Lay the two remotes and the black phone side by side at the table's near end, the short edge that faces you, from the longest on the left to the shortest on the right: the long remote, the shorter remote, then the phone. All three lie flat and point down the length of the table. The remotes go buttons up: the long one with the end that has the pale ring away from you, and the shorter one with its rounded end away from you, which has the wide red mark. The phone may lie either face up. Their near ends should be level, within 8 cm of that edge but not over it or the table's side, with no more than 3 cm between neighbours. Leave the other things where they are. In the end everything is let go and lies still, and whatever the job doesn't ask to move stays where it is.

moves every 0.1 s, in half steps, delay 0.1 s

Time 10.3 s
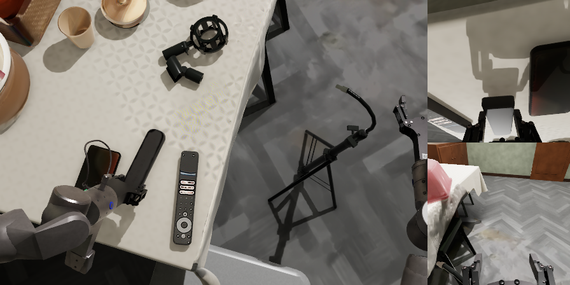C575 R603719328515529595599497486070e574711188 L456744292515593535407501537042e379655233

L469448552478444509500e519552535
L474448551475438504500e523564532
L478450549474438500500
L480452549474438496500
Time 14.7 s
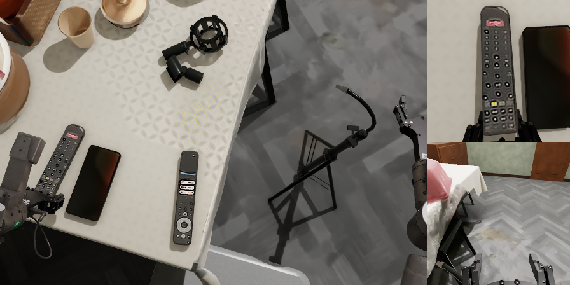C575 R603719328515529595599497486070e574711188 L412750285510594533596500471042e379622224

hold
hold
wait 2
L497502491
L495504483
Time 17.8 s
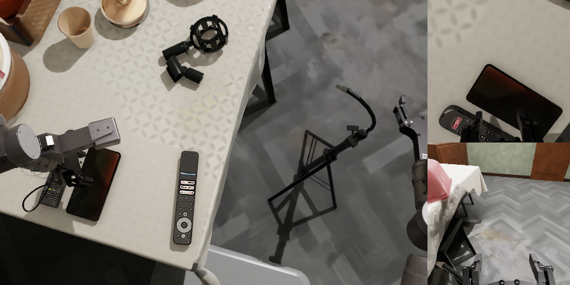C575 R603719328515529595599497486070e574711188 L435744300520598504520500402052e379638240

L567494539501566506500
L569494539501568504500
L571492538501568504500
L569492535503566505500e540574555
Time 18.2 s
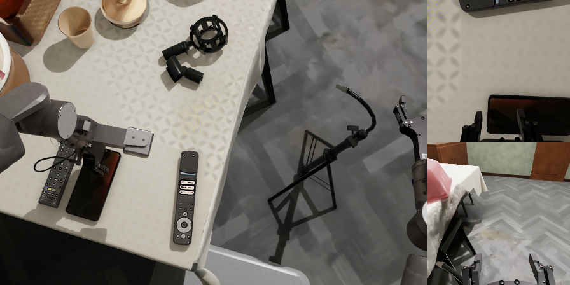C575 R603719328515529595599497486070e574711188 L446744306514599494470499404052e384651252

L572492532505568505500e544564556
L573496514504568503500
L572494503506568503500
L573494489508568503505
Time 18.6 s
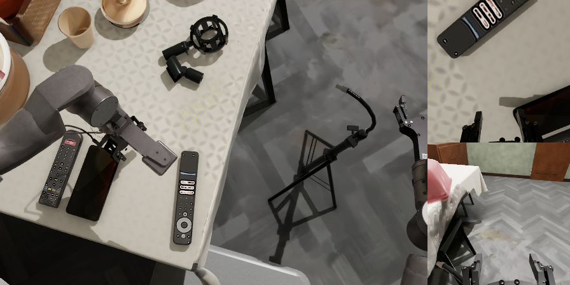C575 R603719328515529595599497486070e574711188 L459743309507599493428500430052e392660262

L574492481507570505505
L575492463508570503500e537480550
L574490453508568503500
L573492433508564501500
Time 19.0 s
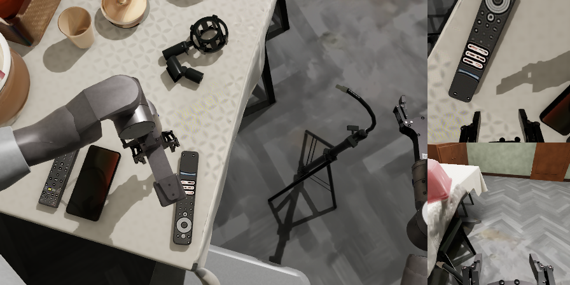C575 R603719328515529595599497486070e574711188 L473742302501600496404499472057e399659271

L575492421508560499500
L555494432504544501500e529486531
L537494455502530500500e526480528
L517496484502514500500
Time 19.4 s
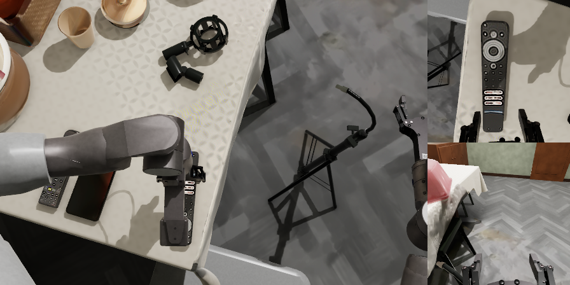C575 R603719328515529595599497486070e574711188 L484741290500600499400500504057e404658276

L509498495
hold
hold
hold
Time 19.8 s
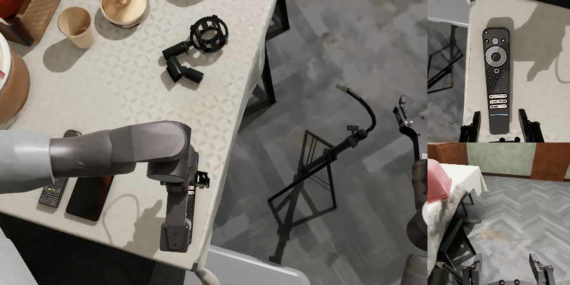C575 R603719328515529595599497486070e574711188 L485741289500600500400500506057e406657278

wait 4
L500520502500502500500
L499542504500506500500
L498548498
L499542496e512492512
L499528496e510482514
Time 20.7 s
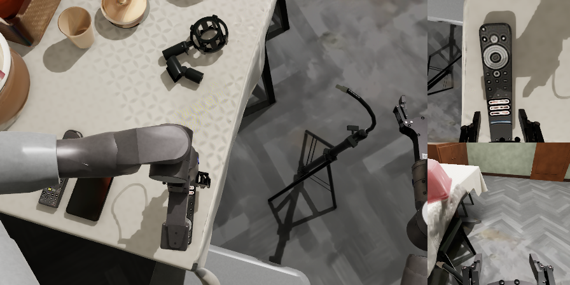C575 R603719328515529595599497486070e574711188 L486749289501600500400501509057e407658278

L496516501
L498506500500500500494
L500502500500500500494
L500500500500500500488
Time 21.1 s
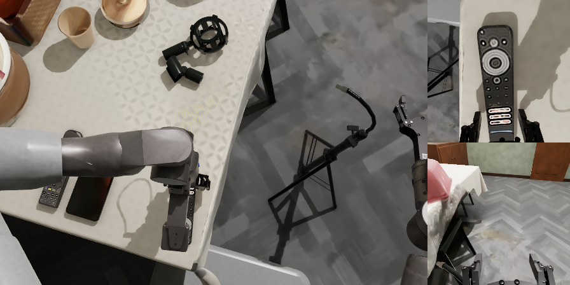C575 R603719328515529595599497486070e574711188 L485751290500600500400500509052e408657280

L498500500500500500488
L500500500500500500488
L500500500500500500488
L500500500500500500488
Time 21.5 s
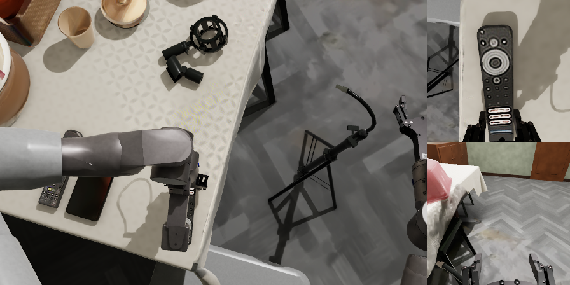C575 R603719328515529595599497486070e574711188 L485751290500600500400500509039e408657280

L500500500500500500488
L500500500500500500494
L500500500500500500494
L500500500500500500494
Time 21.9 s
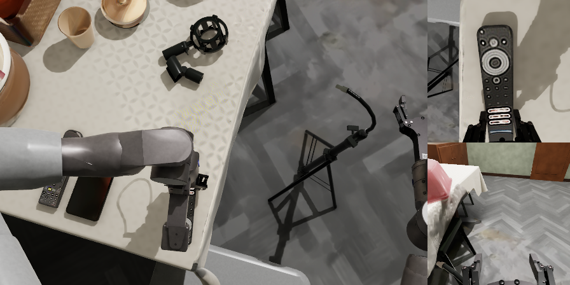C575 R603719328515529595599497486070e574711188 L485751290500600500400500509039e408656279

L500500500500500500504
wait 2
L482482501500490500500
L465464505500480500500
L435466512500464500500
L415478515502452498500
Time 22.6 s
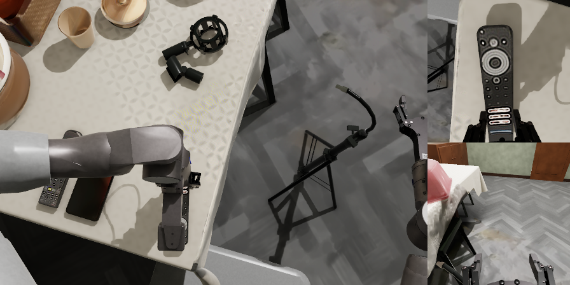C575 R603719328515529595599497486070e574711188 L479746290500600499400500495039e402654274

L400488515502442500500e428464432
L401490511500438500500e436466429
L403494513500434500500
L405498513500430500500
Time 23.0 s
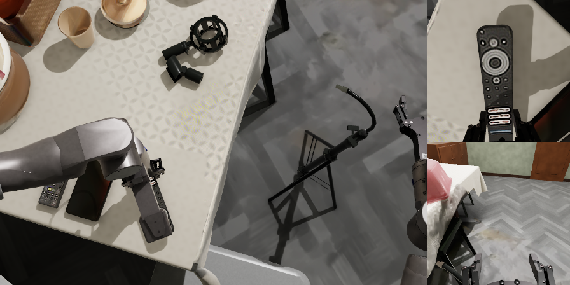C575 R603719328515529595599497486070e574711188 L459745293500600500412500453039e389648262

L409500512500428500500
L413498512500428500500
L419498511500428500500
L427498511502426500500
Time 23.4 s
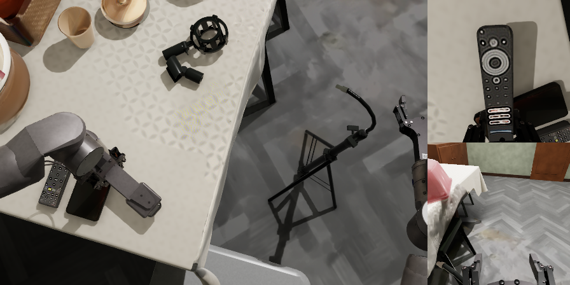C575 R603719328515529595599497486070e574711188 L442744295501600500447500415039e382644250

L432500509500426502500
L434500510500428502500
L435498512502428500500
L436498510502428500500
